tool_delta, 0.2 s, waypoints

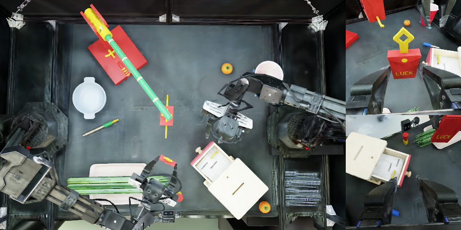R 147 816 -19, -29 64 -72, -92 3 39, 34. L -2 818 -97, 43 46 78, 89 -6 -46, 49. Camera 1005, 2 100 6, 100 -2 0

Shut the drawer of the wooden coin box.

R470488500515506495499 L502496507513494495456
